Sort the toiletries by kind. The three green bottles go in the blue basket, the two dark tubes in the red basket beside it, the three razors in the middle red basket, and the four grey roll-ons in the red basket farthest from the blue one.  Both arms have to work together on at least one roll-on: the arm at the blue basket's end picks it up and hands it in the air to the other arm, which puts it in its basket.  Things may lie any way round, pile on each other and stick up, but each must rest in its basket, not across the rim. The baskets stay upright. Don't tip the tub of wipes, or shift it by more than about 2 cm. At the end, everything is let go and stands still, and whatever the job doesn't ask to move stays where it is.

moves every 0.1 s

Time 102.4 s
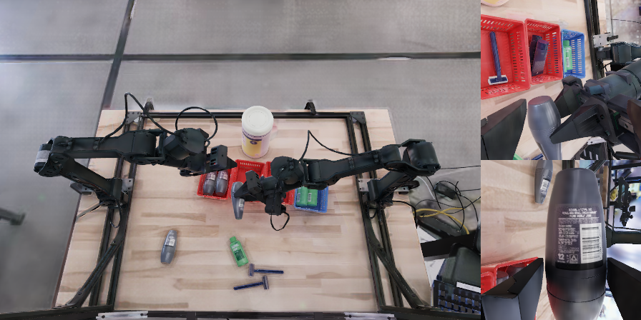C566 R499717315411542484457410501045 L491692330578562508562423484074

L485432477495500468500
L484447483495501476500
L488468490496501485500
L495488496499500494500
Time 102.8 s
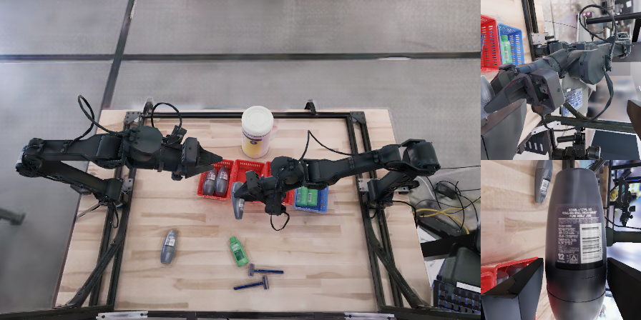C566 R499717315411542484457410501045 L486673324593536505537408489074

L499498499
hold
hold
hold
L504508496499500501500
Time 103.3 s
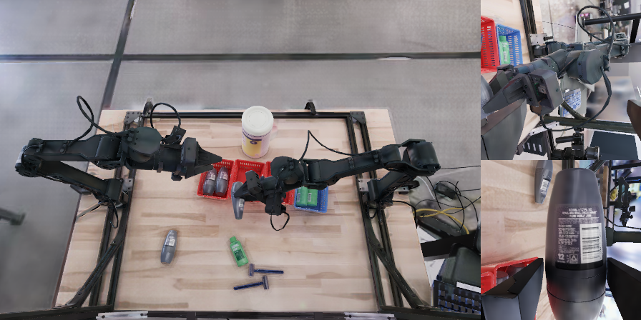C566 R499717315411542484457410501045 L486673324593536505536407489074

L511530486496501502500
L517556474494502503500
L515576466492502504500
L507579466492502504500
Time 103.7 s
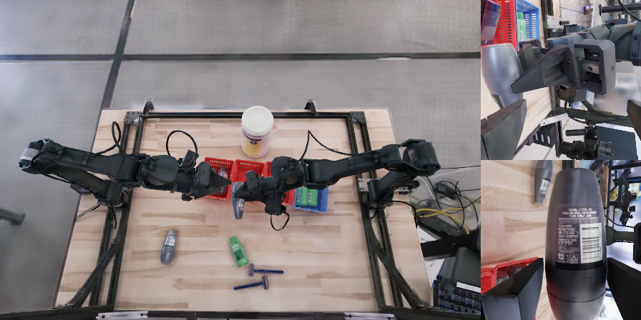C566 R499717315411542484457410501045 L491696314592540500540409495074

L498569470493502504500
L495545481496501502500
L497520492
L500504499
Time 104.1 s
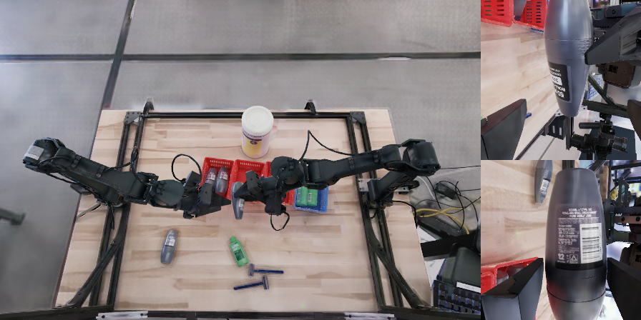C566 R499717315411542484457410501045 L489711307591542497542409499074

hold
hold
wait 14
L505503501500500500485
L509506502499500500485
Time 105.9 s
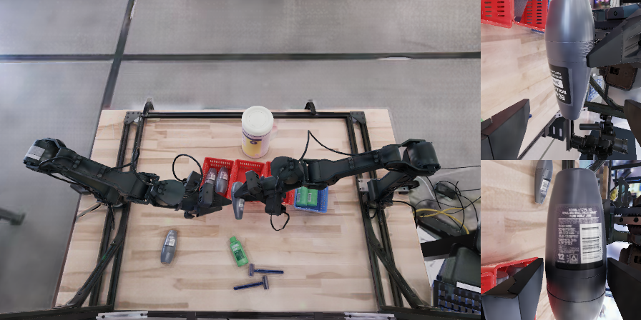C566 R499717315411542484457410501045 L491712308590543497543409499065

L510507502500500500490
L509505500
L509505501
L507504501
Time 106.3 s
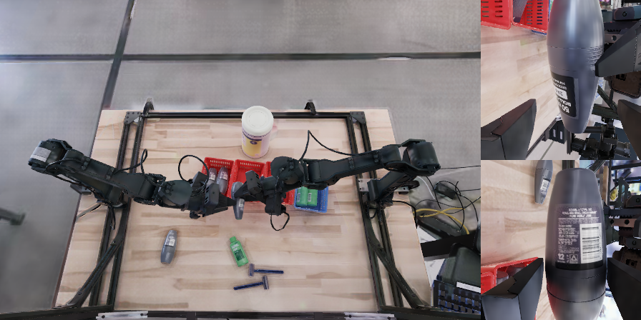C566 R499717315411542484457410501045 L494715308590543497543410499060

L506503500
L506502500
L506503499
L506502500
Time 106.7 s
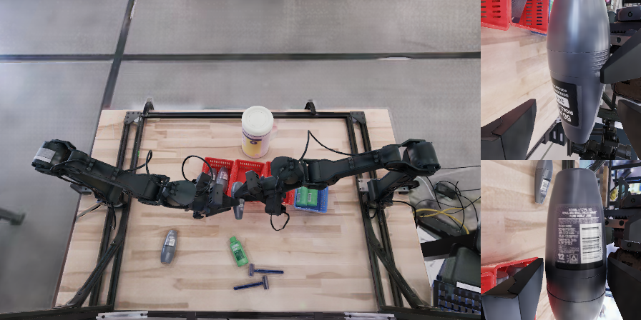C566 R499717315411542484457410501045 L496716308590543497543410499059

L506502500
L505502500
L505501500
L504501499
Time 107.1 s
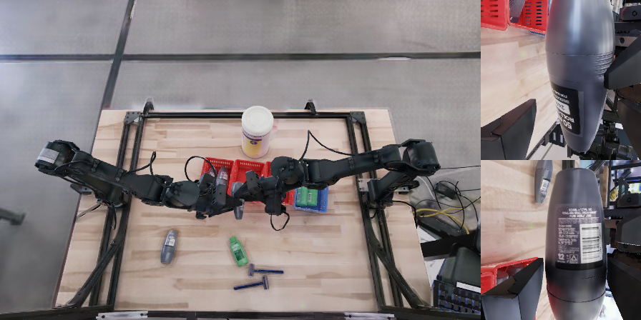C566 R499717315411542484457410501045 L498717308590543497543410499059

L504501499
L505501500
L505501500
L505501500
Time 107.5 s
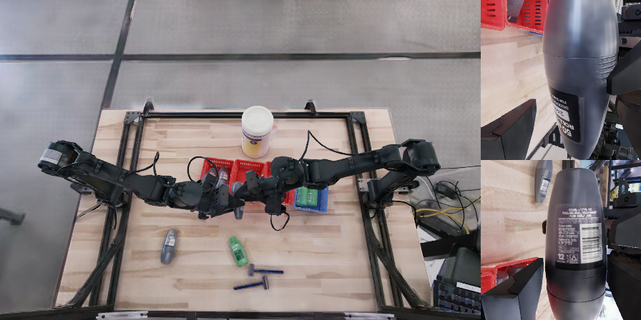C566 R499717315411542484457410501045 L500718308590543497543410499059

L504502500
L504502500
L505502500
L503500500500500500465
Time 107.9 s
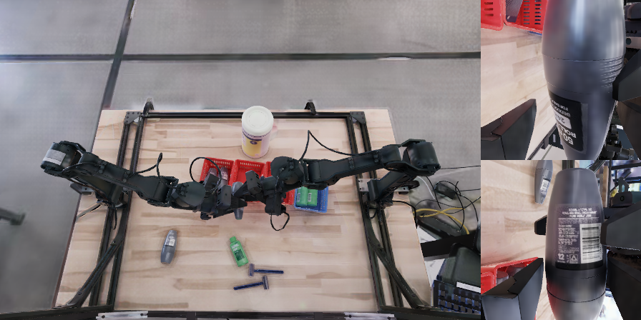C566 R499717315411542484457410501045 L502718308590543497543410499054

L501499500500500500465
L500500499500500500476
L500500499500500500489
L500500500500500500490
L500500500500500500490
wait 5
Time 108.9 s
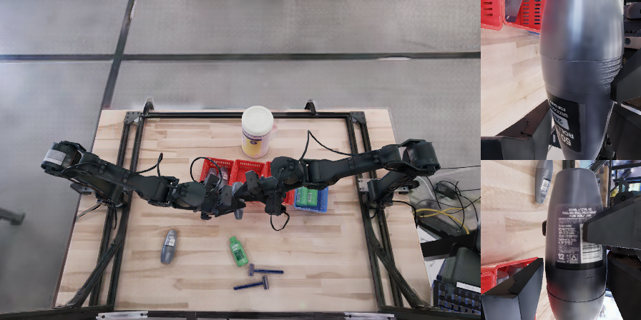C566 R499717315411542484457410501045 L502718308590543497543410499035

R501499501500500500520
R501500500500500500520
R500499500500500501516
hold
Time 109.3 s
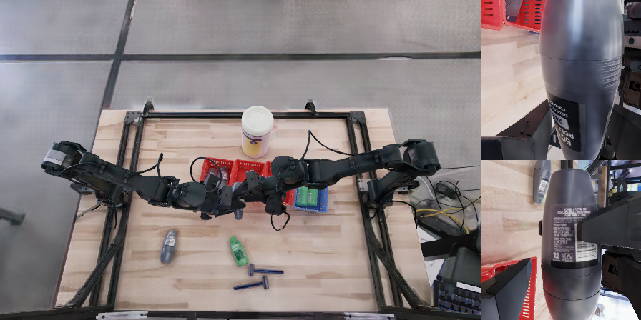C566 R499717315410541484458409501064 L502719308590543497543410499035

R506499501
R511497503
R514496503
R511497503
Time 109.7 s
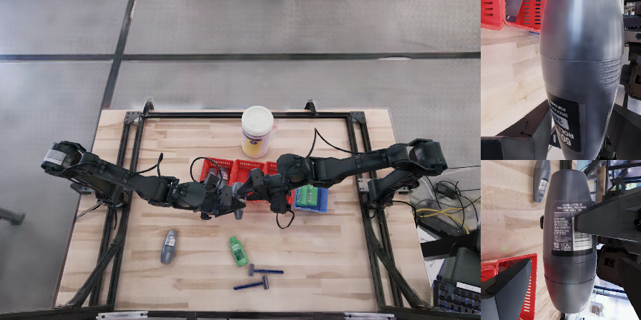C566 R502715316410541484459409501064 L502719308590543497543410499035

R512498502
R513496503
R514495503
R514496502
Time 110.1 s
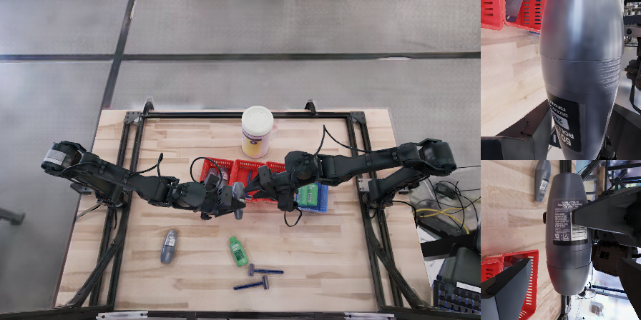C566 R508713317410541484459409501064 L502719308590543497543410499035

R514496503
R513495503
R511496503
R512497502
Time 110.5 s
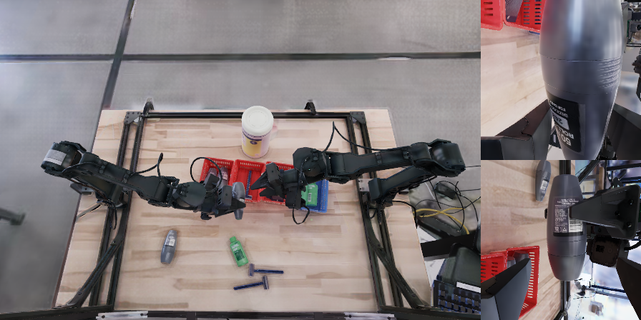C566 R512710318410541483459409501064 L502719308590543497543410499035

R513497503
R514496503
R513496503
R512497502
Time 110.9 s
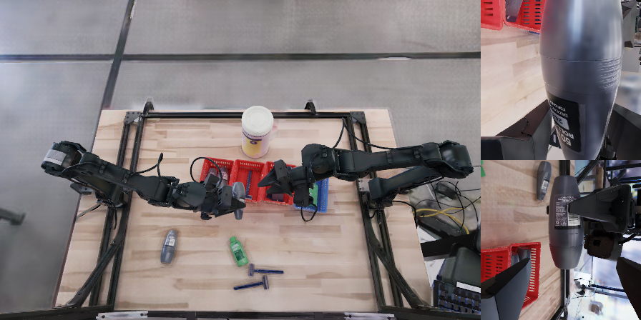C566 R518708319410540483459409501064 L502719308590543497543410499035

R511497502
R510497502500500499500
R509497502
R506498501
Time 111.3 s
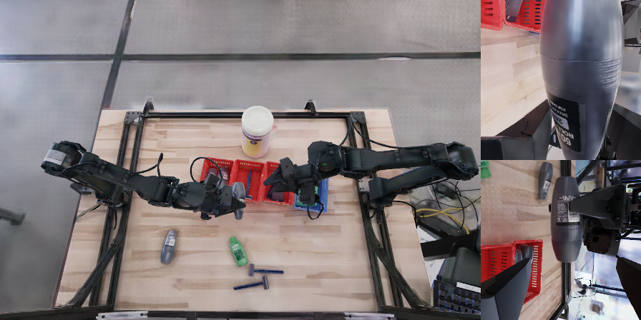C566 R521706320410541483458409501064 L502719308590543497543410499035

R504494500500500499464
R504490500501500499464
R505486501500500500476
R506487501500500500495
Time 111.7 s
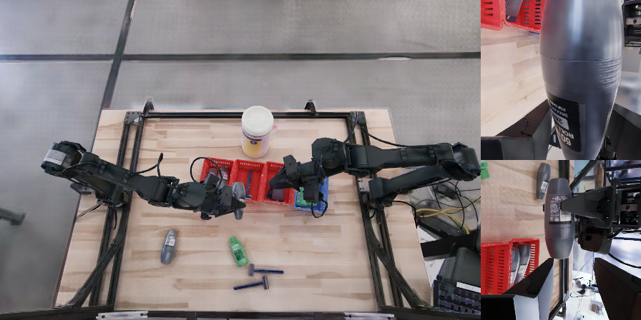C566 R523702320410541484458409501029 L502719308590543497543410499035

R505487502
R504491501
R502495500
hold
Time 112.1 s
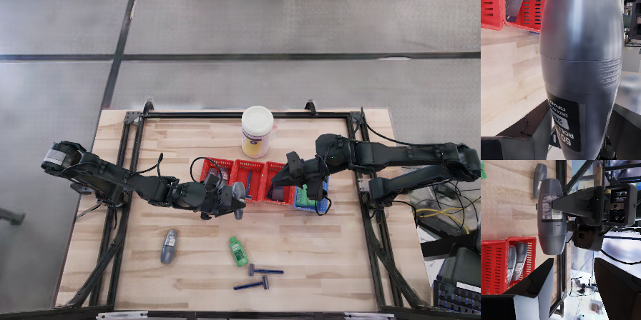C566 R524699320410541484458409501029 L502719308590543497543410499035

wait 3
L500501501
L500505504501500503490
L500509508503499506490
L499513513505498510490
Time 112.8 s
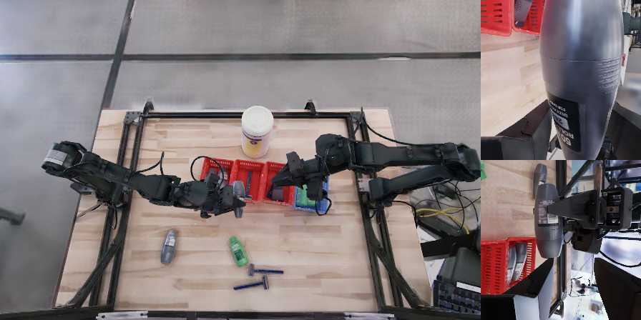C566 R524699320410541484458409501029 L502721310588548499548412497035

L498516517506498512490
L496519520507498515490
L493522523508498517490
L489523525508498519490
